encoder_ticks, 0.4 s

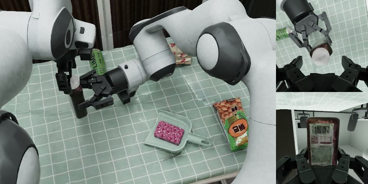R joints -6 43 21 -110 75 98 -14, 477 123 161, -32 95 0, -95 -32 0, 57. L joints -8 -8 -6 -133 -1 126 43, 473 130 260, 0 0 -100, -98 20 0, 85. Camera -145 49 1019, 58 -10 -81, -18 -98 0
1980,2538,2291,795,2906,3167,1888,57,1952,1960,1980,533,2037,3476,2535,85

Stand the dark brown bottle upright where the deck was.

1980,2538,2291,793,2907,3167,1888,18,1953,1975,1981,529,2038,3495,2536,60
